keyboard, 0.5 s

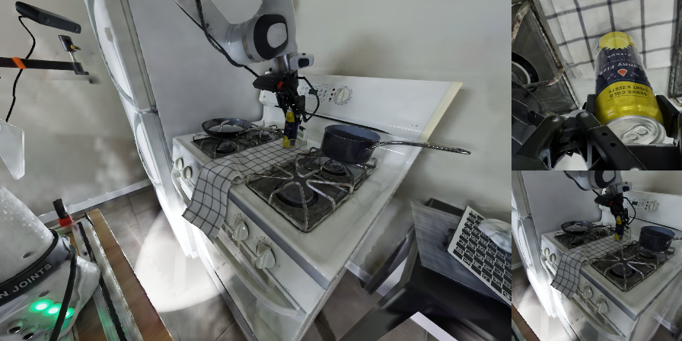R 150 159 645, 31 94 15, -45 0 89, 59. Camera 282, 2 53 85, 100 -4 0

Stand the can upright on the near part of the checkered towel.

> a6 r104 s5 x17
